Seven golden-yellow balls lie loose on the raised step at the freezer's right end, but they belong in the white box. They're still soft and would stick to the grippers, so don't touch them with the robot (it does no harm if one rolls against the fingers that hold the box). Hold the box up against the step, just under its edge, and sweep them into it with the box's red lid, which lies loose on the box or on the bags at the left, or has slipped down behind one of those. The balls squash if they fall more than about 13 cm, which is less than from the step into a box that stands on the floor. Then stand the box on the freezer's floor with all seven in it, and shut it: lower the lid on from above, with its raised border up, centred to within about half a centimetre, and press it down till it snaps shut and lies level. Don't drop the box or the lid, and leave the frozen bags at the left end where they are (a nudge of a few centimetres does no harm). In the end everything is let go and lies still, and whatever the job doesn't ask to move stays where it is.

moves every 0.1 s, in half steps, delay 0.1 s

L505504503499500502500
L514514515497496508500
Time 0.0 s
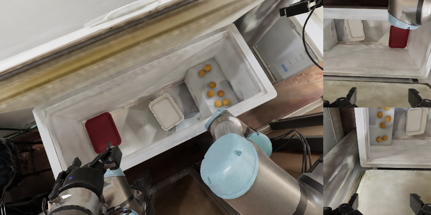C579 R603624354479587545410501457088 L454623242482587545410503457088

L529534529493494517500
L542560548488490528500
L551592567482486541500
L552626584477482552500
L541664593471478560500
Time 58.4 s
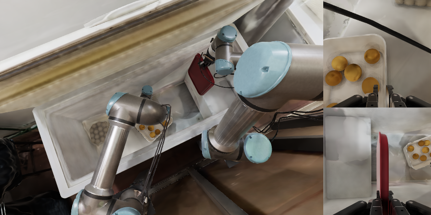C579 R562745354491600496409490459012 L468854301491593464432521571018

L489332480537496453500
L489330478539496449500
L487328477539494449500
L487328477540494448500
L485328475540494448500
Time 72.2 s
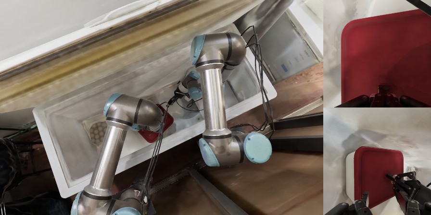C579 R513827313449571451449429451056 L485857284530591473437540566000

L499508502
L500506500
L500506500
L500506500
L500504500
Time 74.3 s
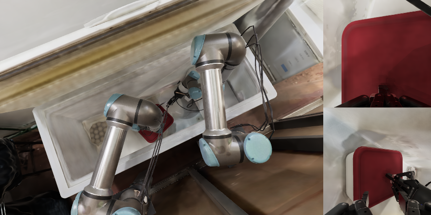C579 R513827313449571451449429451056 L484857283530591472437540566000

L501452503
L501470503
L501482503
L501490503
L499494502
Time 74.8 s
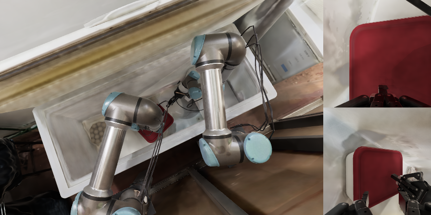C579 R513827313449571451449429451056 L484851283530591473437540566000

hold
hold
hold
hold
hold
L493482500500500500540
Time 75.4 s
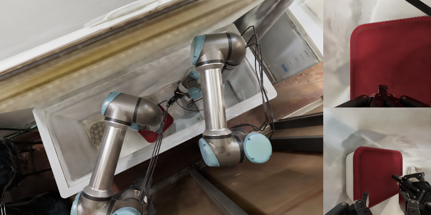C579 R513827313449571451449429451056 L484850283530591473437540566000

L484462499500500500540
L468420500500500500540
L454384500500500500540
L443358502500500500540
L436342502500500500540
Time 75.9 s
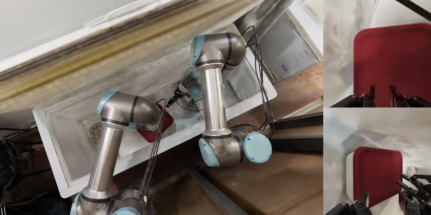C579 R513827313449571451449429451056 L481843284530592473437540566034

L434334501500500500540
L432330500500500500540
L440350500500500500539
L448370498498500499525
L462410499497500501511
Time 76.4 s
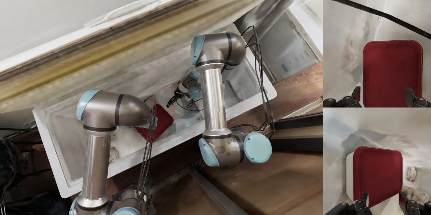C579 R513827313449571451449429451056 L471819284530592473437540566079

L477442499497500501508
L487468498
L494484498
L497492498
L498496499
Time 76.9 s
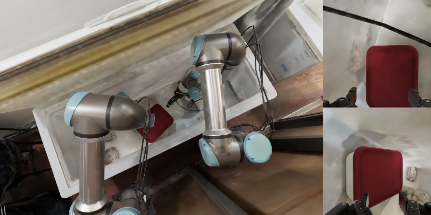C579 R513827313449571451449429451056 L468810284530591472437541566088

hold
hold
hold
hold
hold
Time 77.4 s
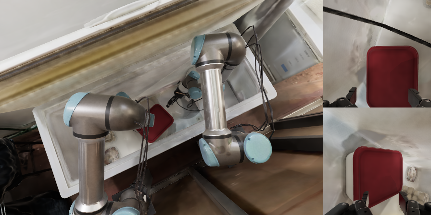C579 R513827313449571451449429451056 L467809284530591472437541566088

hold
hold
hold
hold
hold
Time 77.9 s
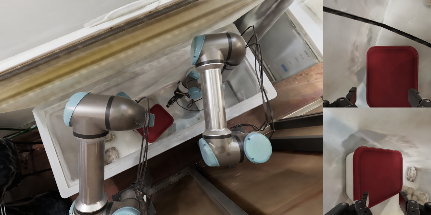C579 R513827313449571451449429451056 L467809284530591472437541566088

hold
hold
hold
hold
hold
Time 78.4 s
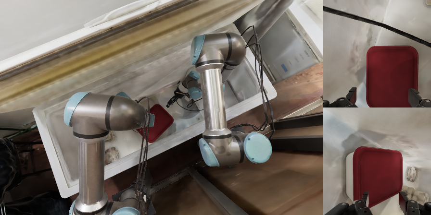C579 R513827313449571451449429451056 L468809284530591472437541566088

done
